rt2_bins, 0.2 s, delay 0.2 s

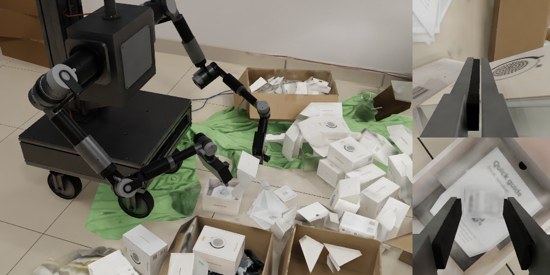R 432 30 130, 23 34 -91, 82 -58 -1, 29. L 545 104 150, 10 -87 -48, 5 -48 87, 0. Camera 874 -1413 1387, -28 78 -56, 94 34 0

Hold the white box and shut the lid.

0 126 128 137 129 130 126 255 128 128 128 128 128 128 255
